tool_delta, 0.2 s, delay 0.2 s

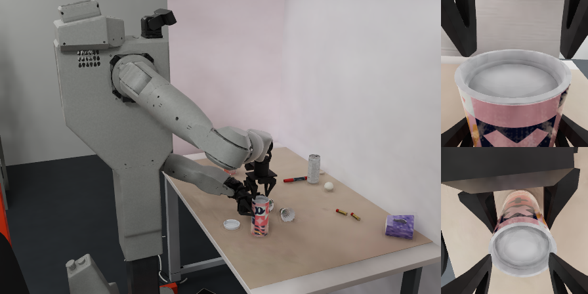R 154 775 1579, -1 100 0, 93 1 38, 53. L 155 849 1581, 46 6 -89, -89 0 -46, 68. Camera 941, 0 34 94, 100 0 0

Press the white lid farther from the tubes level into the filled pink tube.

R498502513500500500501 L501500500500500500522
